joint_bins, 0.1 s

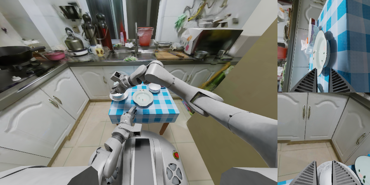R joints 3 -20 -58 -115 36 -67 13, 508 238 130, 34 71 -62, 94 -23 25, 34. L joints 97 32 31 -148 86 28 -17, 383 50 58, 91 -28 -31, -34 -5 -94, 27. Base. Head 0 42. Camera 41 25 535, 74 0 -67, 1 -100 0

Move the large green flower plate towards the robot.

128 128 127 128 130 128 127 76 124 128 129 129 134 127 123 58 128 128 128 128 128
